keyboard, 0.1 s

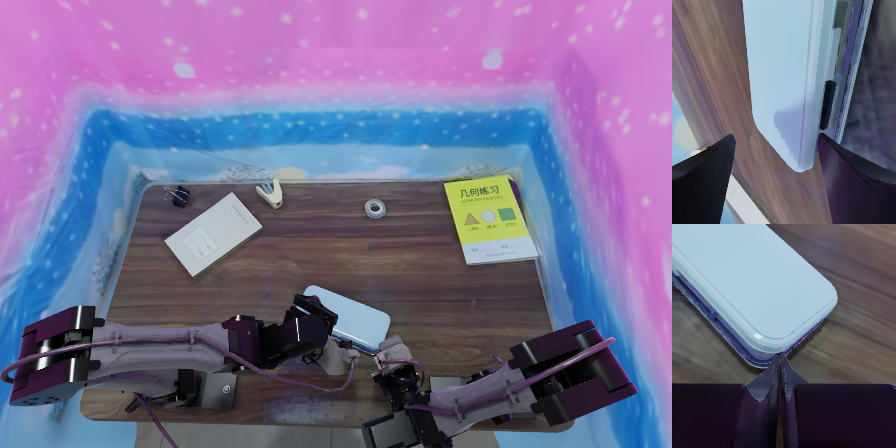R 93 862 171, -32 35 88, 91 -13 39, 0. L -58 823 244, 49 72 49, -27 66 -70, 62. Camera 891, -1 87 49, 100 1 0

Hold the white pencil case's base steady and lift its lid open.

R> i1 L> x1
